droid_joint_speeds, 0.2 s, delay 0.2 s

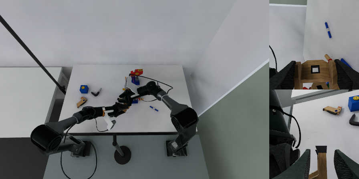R joints 29 100 -66 69 55 -90, 262 39 196, -6 85 -52, 97 -6 -22, 36. L joints -30 78 -27 71 -43 42, 207 17 162, 29 -88 -38, -16 35 -92, 55. Camera -120 -36 980, 50 -1 -87, 0 -100 1

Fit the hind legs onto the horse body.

[0.00, 0.00, 0.00, 0.00, 0.00, 0.00, 0.61, 0.00, 0.00, 0.00, 0.00, 0.00, 0.00, 0.85]
